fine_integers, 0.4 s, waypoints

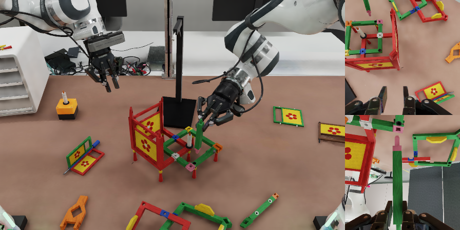R 230 -100 244, -71 60 -38, -61 -79 -10, 16. L 385 200 290, -29 -30 -91, -68 74 -2, 26. Camera -502 0 817, 81 -1 -59, 0 -100 1
23043,-10020,24409,-21994,6696,14138,1604,38530,19979,28997,9863,-25573,2451,2586

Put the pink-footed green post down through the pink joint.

23115,-8145,22410,-20427,8013,14973,0,38483,19855,28942,9816,-25577,2444,2633
